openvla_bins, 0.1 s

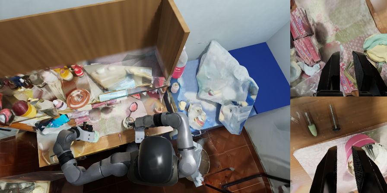R -49 180 1011, -20 31 93, -98 0 -21, 17. L -289 172 949, 38 -7 92, -17 97 14, 15. Camera 1081, 1 -30 -95

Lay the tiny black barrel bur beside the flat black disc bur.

127 125 124 124 122 140 50 128 128 128 128 128 128 49
